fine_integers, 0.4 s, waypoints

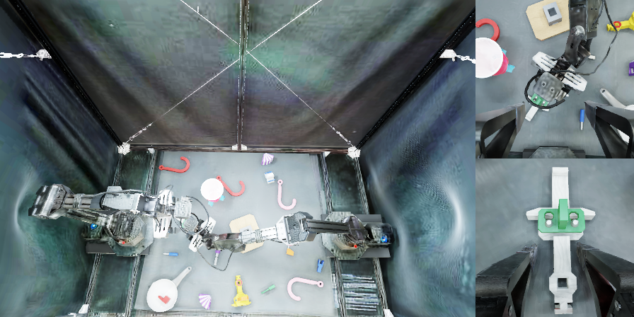R 21 207 15, 39 60 -70, 84 -54 0, 41. L -4 212 299, 1 -39 -92, -100 -1 -1, 61. Camera -219 16 1240, 44 -1 -90, 1 -100 1
2059,20732,1508,-22834,-12446,-9576,4114,-422,21172,29915,20088,-19999,4142,6100

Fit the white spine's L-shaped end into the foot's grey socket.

2199,20843,2108,-22722,-12318,-9630,4000,-365,21213,29886,20151,-19869,4247,6100
